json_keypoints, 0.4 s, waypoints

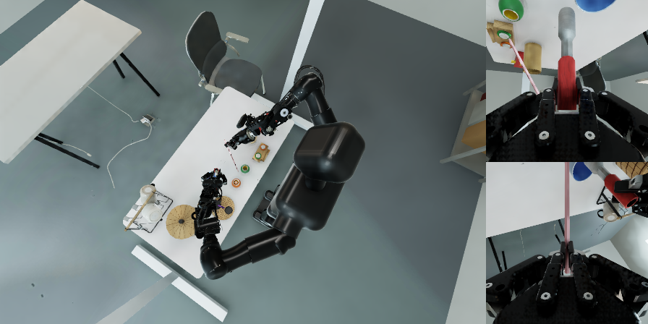R 428 -33 324, 60 45 -66, -18 88 43, 7. L 408 106 260, 35 -72 -60, 91 42 2, 26. Camera 147 261 1297, 16 -25 -95, -85 -53 0
{"right": {"points": [356.5, -87.2, 403.3, 430.9, -45.3, 317.9, 425.9, -21.4, 329.6]}, "left": {"points": [366.3, 192.2, 332.1, 428.9, 115.8, 260.1, 387.0, 96.5, 259.0]}}

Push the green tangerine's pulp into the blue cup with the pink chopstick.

{"right": {"points": [350.0, -115.9, 382.9, 416.5, -76.7, 290.6, 416.4, -59.1, 300.1]}, "left": {"points": [315.0, 171.2, 304.6, 361.9, 87.0, 232.0, 337.7, 77.8, 231.5]}}
